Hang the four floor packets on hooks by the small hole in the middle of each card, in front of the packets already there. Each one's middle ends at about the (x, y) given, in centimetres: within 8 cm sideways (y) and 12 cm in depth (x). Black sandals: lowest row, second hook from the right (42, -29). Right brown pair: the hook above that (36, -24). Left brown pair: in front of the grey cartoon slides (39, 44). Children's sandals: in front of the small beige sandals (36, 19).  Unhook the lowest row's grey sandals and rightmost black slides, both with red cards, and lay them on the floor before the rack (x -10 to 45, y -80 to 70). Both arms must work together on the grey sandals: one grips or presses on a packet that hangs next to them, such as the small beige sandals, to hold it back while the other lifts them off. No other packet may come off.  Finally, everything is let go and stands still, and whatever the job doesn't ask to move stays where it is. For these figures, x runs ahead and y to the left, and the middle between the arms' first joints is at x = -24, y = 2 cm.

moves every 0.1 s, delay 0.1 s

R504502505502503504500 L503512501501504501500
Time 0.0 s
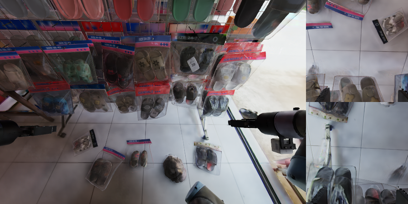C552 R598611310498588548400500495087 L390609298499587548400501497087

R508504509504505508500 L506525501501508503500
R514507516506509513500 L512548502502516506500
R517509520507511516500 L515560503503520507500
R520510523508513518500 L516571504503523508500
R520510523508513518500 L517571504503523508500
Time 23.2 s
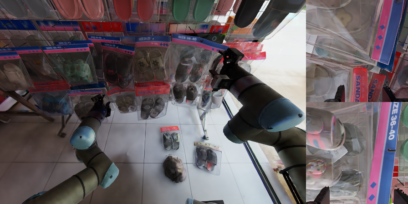C552 R567567361490511599500401511083 L429630358491535593464412530052

R470566496494496501500
R470566496494497501500
R470566496494497501500
R470567496495497501500
R470567496495496501500
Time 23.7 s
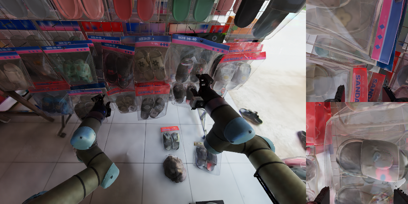C552 R553597360485520597500402520083 L429630358491535593464412530052

R469566497494496500500
R469565498494496501500
R462552509493496501500
R457540519492496501500
R462521523493496501500
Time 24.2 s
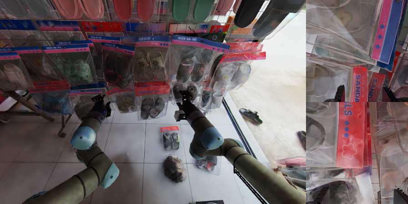C552 R538624360479528593500404529083 L429630358491535593464412530052

R473514518495497501500
R488505509
R495503504
hold
hold
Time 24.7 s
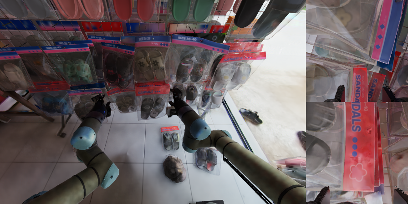C552 R529629366475533591500406534083 L429630358491535593464412530052

R498505510 L501504510
R495510520 L502508520
R492514532499500500500 L501511530501499500500
R491515534 L499511532
R491514535 L497511532
R491513533499499500500 L496510531
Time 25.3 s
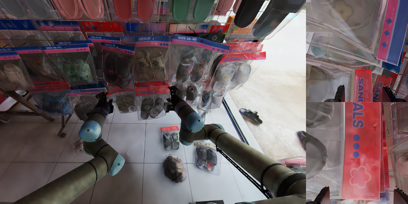C552 R526634377475534591500406535083 L430635368490535593464411529052

R492510526 L497507524
R494508520 L498505519
R495506514 L498503514
R496505514 L498504514
R497504508500500500460 L498502509500499500460
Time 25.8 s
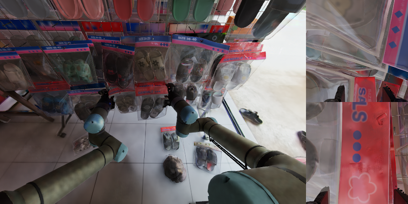C552 R523638387474535590500407536083 L429638377490535593464411529052

R499502504500500500460 L499500505500499500460
R500500501500500500460 L499499501500500500460
R500500501500500500460 L501498501500500499463
R500500500500500500460 L501499501500500499468
R500500500500500500460 L499499501500500499468
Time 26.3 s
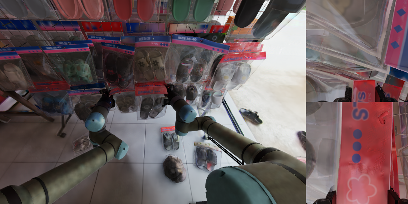C552 R523638389474535590500407536064 L428639379489535593464411529031

R500500500500500500460 L500498500501500500468
hold
hold
hold
hold
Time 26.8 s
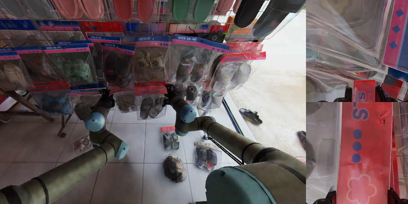C552 R523639389474535590500407536064 L428638379489534593464411528031

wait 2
R500497497
R500494495
R500494491
R500496489
R500496488
R500493489
R500491489
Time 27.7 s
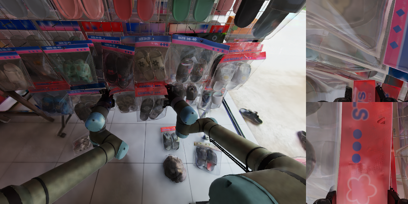C552 R523637385474535590499407536064 L428639379489534593464411528031

R501491488
R501490483
R501489479
R501493467
R502497459
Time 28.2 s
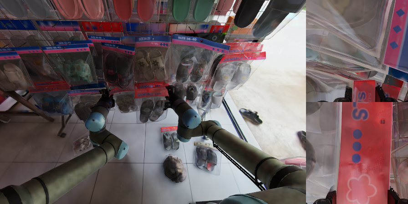C552 R523633378474535590499407536063 L428639379489534593464411528031

R501513448498501499490
R499525444496501499490
R494549460492501498490
R492562480489501498490
R490574496486502497490
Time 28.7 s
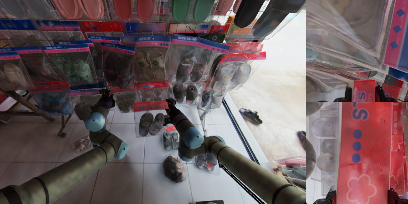C552 R523644358476542588498409542063 L428639379489534593464411528031

R490575497486502498490
R489576497486502498490
R489575498486502498490
R489574497485502497490
R489574498486501497490
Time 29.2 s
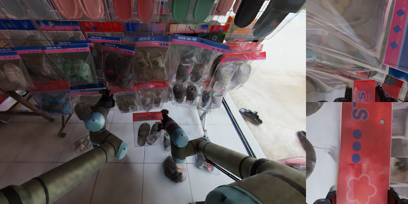C552 R518679356481561577497421562064 L428639379489534593464411528031

R489574497486501497490
R489575498486502498490
R489574497485502498490
R489575497486502498490
R489575497486501497490
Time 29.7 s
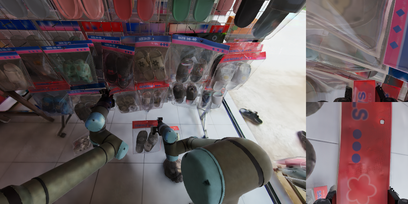C552 R513713355485578561495438578064 L428639379489534593464411528031

R489575498486502497490
R490574498485502497490
R489574497486502497490
R490574496486501497490
R489574496486501498490
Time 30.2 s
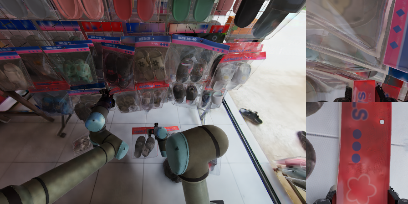C552 R508747354491590542495457590064 L428639379489534593464411528031

R492569498486502498490
R492564500488501499490
R496556503489501499490
R498553504490500499490
R500538504492500499490
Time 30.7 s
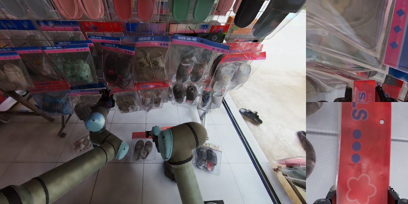C552 R505776354494597524496476597064 L428639379489534593464411528031

R500527502494500500490
R500516500496500500490
R500515500496500500490
R500508499498500500522
R500504499499500500522
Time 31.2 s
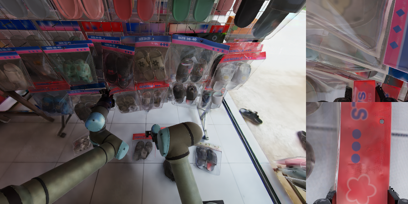C552 R505787355494599515496484599063 L428639379489534593464411528031

R501500499500500500522
R500500500500500500516
hold
hold
hold
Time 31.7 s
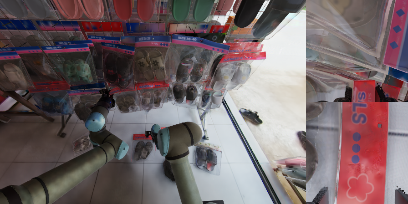C552 R505787355494599515496485599085 L428639379489534593464411528031

R501489499 L500500500500500500523
R502479497 L500500500500500500523
R503461494 L500500500500500500523
R504452493 L500500500500500500517
R519450491500501500475 L501496489500500500505
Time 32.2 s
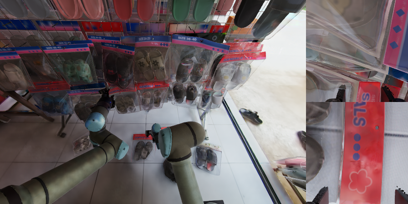C552 R506779353494599515496485599085 L428639379489534593464411528051

R533456491500502499474 L502492479
R550469491499503498475 L504486460
R555476492499503498490 L505484450499501500500
R560483491499503498500 L498505444497504503508
R560483491500503498500 L490528448495507505508
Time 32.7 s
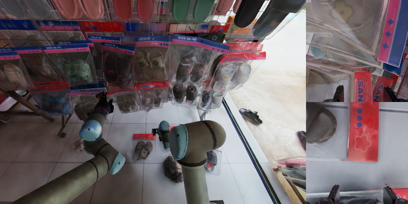C552 R524763349497599514499486599059 L429635364490535593464411529054

R560487491500504498500 L482552454493510507508
R561489492499504498500 L482556459492510507500
R561493492499504498500 L479561462491511508500
R562495491499503498500 L479561463491510508500
R562500490500503498500 L476563466491511508500
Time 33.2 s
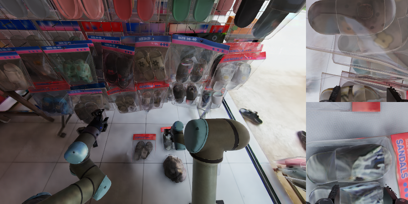C552 R551758345500599513504487599059 L422657344499545589479413544062

R562502491499503498500 L475564470491512509500
R562504491499504498500 L471565475490514510500
R562505491499504498500 L470565479489514511500
R562505490499504498500 L467566485487515511500
R562506490499503498500 L465566489487516512500
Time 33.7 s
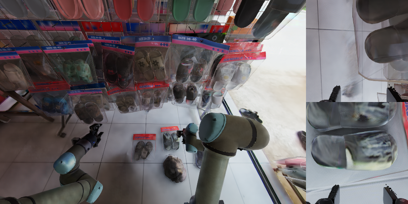C552 R579759341504599512510488599059 L410687332508559580503420559062

R562506489499504498500 L462565495487517512500
R562506490499504498500 L462564499487517513500
R561506490499504498500 L461564502486517513500
R561506490499503498500 L461564503486518513500
R562506490499503498500 L460564503486518513500
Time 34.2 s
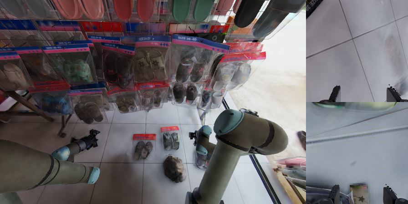C552 R607762337507599510515489598059 L393716330514577562535438570062

R562506490499503498500 L460564503486518513500
R562506490499504498500 L460563503486518513500
R561506490499504498500 L460563503486518513500
R562506490499504498500 L460563503486518513500
R562506490498503498500 L459564503486517514500
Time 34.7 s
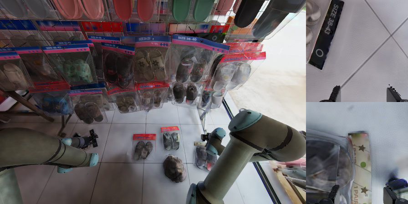C552 R636764333511599508521490597059 L374745332511591539565464567062

R561506489498503498500 L460562503486517513500
R560506490499503498500 L462559503487516512500
R546505492499503498500 L471544502490513509500
R534504494 L479532501493509507500
R516502497 L490515500496504503500
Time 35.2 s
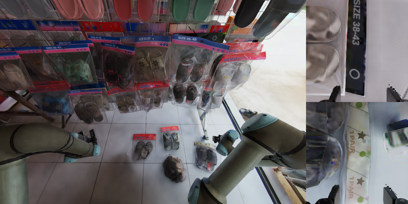C552 R661766329514599506525491596059 L358770333501598519584489553062

R508501498 L496507501
hold
hold
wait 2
R500511499 L501507502497500500500
R501521498 L501514504493500500500
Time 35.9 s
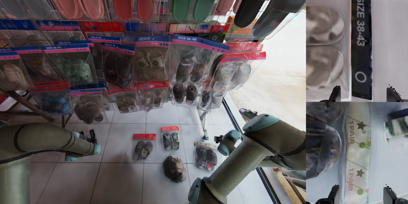C552 R664767328515599505525491596059 L357773333499599516586492551062

R502528498 L501520505491500500500
R502527498 L501521504491500500500
R502523499 L501519502493500500500
R502519500 L501518501494500500500
R502516501 L500515499495500500500
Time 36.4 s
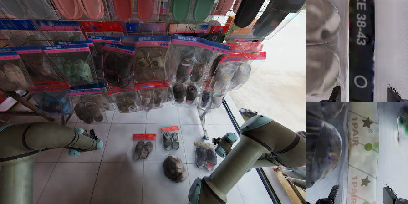C552 R664778328515599505525491596059 L357781334500600504585498552062

R501516501 L500515499496500500500
R501514500 L500512499
R501511500 L500511500
R501506500500500500460 L500506500499500500460
R501502500500500500460 L500503500500500500460
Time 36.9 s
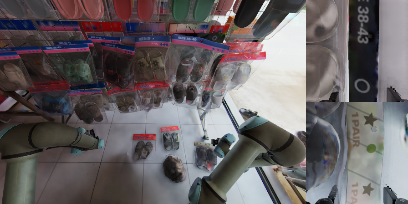C552 R665784328515599505525491596059 L357787334500600500585500552062

R501500500500500500460 L500501499500500500460
R500500500500500500460 L500501500500501500460
R500500500500500500460 L500501499499501500460
R500500500500500500460 L500501499500500500460
L500501499500500500460
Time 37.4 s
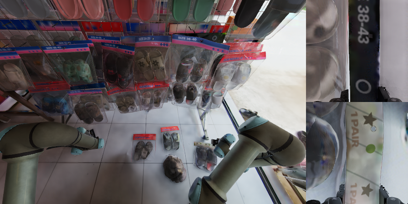C552 R665784328515599505525491596044 L357787335500600500586500551036

L500501498500500500467
L500500497499500500477
L500501498500500500488
L500499498
hold
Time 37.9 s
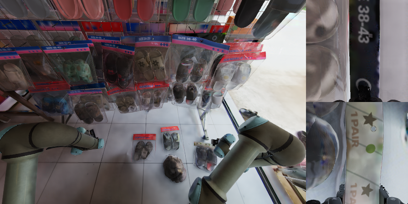C552 R665784328515599505525491596044 L357787334500600500586500552000

hold
hold
L505494499503497497500
L510487499507495495500
L516481499510493492500
L517479499512492492500
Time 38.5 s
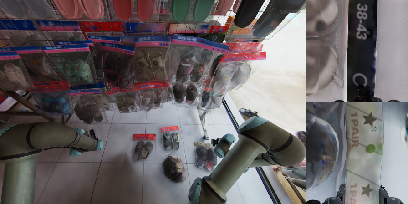C552 R665784328515599505525491596044 L359784334504600505583494555000

L518478499512491491500
L518478498513491491500
L518478499512492491500
L517478499512492491500
L517478500512492491500
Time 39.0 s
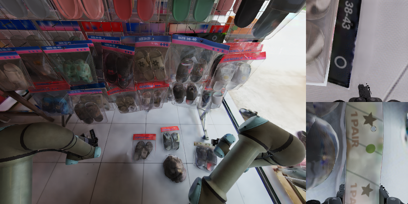C552 R665784328515599505525491596044 L368775333515596525573472562000

L517479499513491491500
L518480498512491492500
L518481497512491492500
L519481498512492491500
L519481497512492491500
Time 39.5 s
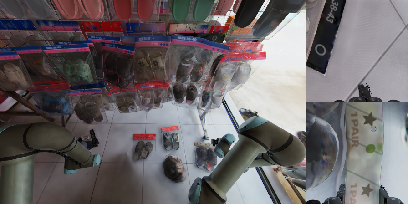C552 R665784328515599505525491596044 L375765333522586546559450563000

L519481497512492491500
L519481497512492491500
R499491501505499500490 L518481498512492491500
R498482502511498499490 L518480498511492491500
R497471503516497499490 L518481498511492491500
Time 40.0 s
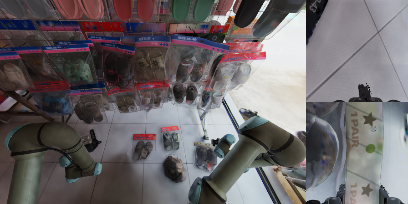C552 R665783328515599508524488596044 L384756332527571565543431558000

R498467504518497498490 L518481497512491491500
R498465505519496498490 L518482497512491491500
R497466504520496498490 L518481497512491491500
R497467505520496498490 L518481498512492491500
R497468504519497498490 L518481497512492492500
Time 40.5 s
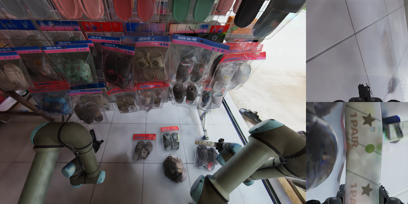C552 R663769330516592537519460590043 L392746331526554580525416548000

R497468504519497498490 L518481497512492492500
R496470503519496498490 L518480497512492491500
R496471503519496498490 L520477498509493493500
R496471503519496498490 L521473498507495495500
R496471503519497499490 L522471499504496498500
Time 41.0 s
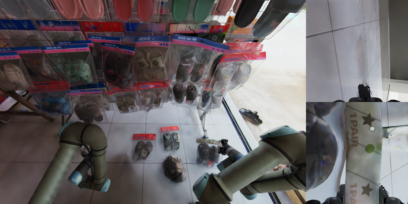C552 R662755331516576564512435575043 L400737330521536591509407535000

R496471503519496499490 L521469500503497499500
R496471503519496499490 L522469500502497500500
R495470502519496498490 L521469500
R495470502519497498490 L522469500502498500500
R495469503519497498490 L521469500502498500500
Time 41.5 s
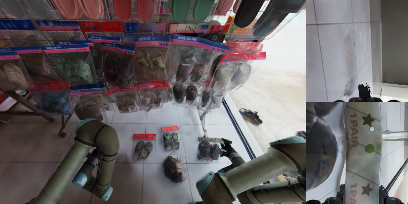C552 R660741333513552584506415552043 L410723330517532593506405531000

R491466506517497499490 L522470499502497500500
R486463508514497499490 L521469499502498499500
R478462512508498500490 L521469500502498499500
R475462514505499500490 L521469500502498500500
R472461516 L522470500502497500500
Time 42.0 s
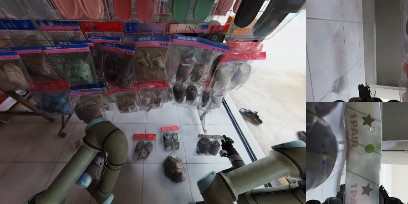C552 R654725336510533594503406533043 L419709330514529595505404529000

R473462515503500499490 L522470499502497500500
R473462515503500499490 L521470500502498499500
R474462515503500499490 L521469500502498500500
R473462515503500500490 L521469500502498500500
R473462515 L522469499502498500500
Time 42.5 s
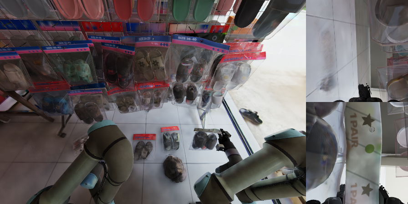C552 R642708343510529595503404529043 L429696330510526596504403526000

R473462515503500500490 L521470499502498499500
R473461515503499500490 L521470499502498499500
R472462515503499500490 L521470500502497500500
R473462515503500499490 L521469500502497500500
R473462515503500499490 L521469500502497500500
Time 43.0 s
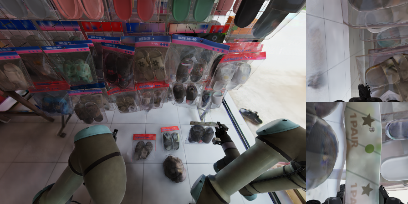C552 R629691350509525596503403525043 L438682330506523597503403523000

R473462515503500500490 L521469501502498499500
R473462514503500500490 L521470503502498499500
R472462514 L521470505502498499500
R473462514503500499490 L521470508502498500500
R472461515 L521470510502498500500
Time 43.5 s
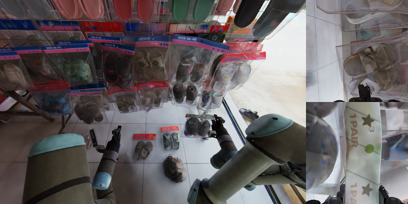C552 R617675356509521597502402521043 L448669331503521598501402520000

R473462515503499500490 L520470512502498500500
R473461515503500500490 L520471513502498499500
R473462515504500500490 L519472516502498499500
R473461515503500499490 L518473518502498499500
R473461515503499500490 L516473519502497500500
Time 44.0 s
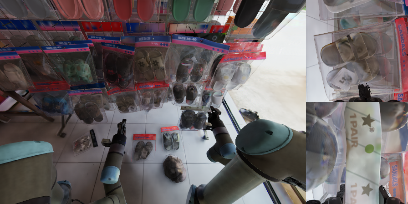C552 R605658363509516598502401516043 L457656337500518598500402518000

R473461515503500500490 L516473520502497500500
R472461515503500500490 L517474521502498500500
R473461515503500499490 L516474521502498500500
R477466512 L515477518
R481472510503500500490 L513479516501498499500
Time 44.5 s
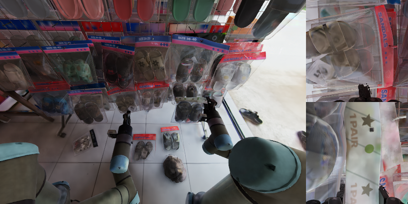C552 R593641370509512599501401512043 L464644346496515599500401515000

R490485505 L507488509
R496493503 L503494504
R500499500
hold
R499492509496500500490 L492509498498502502540
